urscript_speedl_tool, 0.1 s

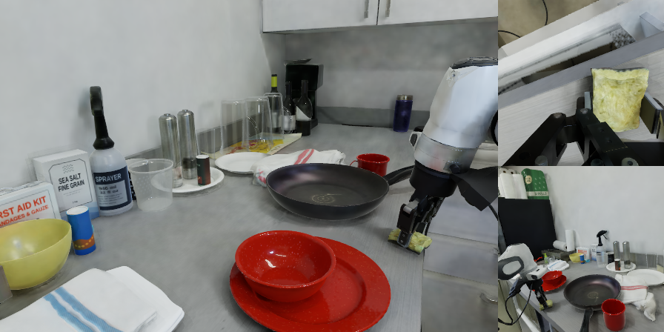R 316 344 575, -10 98 17, -79 2 -61, 46. Camera 367, -1 31 95, 100 2 0

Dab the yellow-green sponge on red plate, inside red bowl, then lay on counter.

speedl(in_tool([-0.010, 0.103, -0.114, -0.09, 0.15, -0.64]), a=5)
rq_move(238)
